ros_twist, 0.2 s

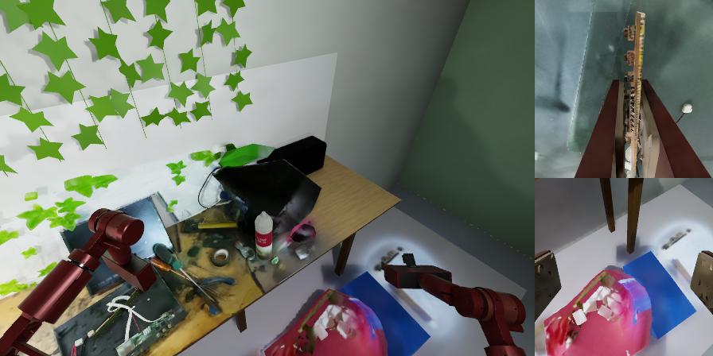R 586 -407 28, 73 0 -68, -1 -100 -1, 74. L 521 374 27, 0 0 -100, -47 -88 0, 5. Base. Camera 125 0 739, 79 0 -61, 0 -100 0

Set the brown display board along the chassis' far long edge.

right_twist: {linear: {x: 0.000, y: 0.000, z: 0.000}, angular: {x: 0.00, y: 0.00, z: 0.00}}
right_gripper: {position: 0.074}
left_twist: {linear: {x: -0.004, y: -0.004, z: 0.029}, angular: {x: 0.01, y: 0.01, z: -0.01}}
left_gripper: {position: 0.000}
cmd_vel: {linear: {x: 0.000, y: 0.000}, angular: {z: 0.00}}
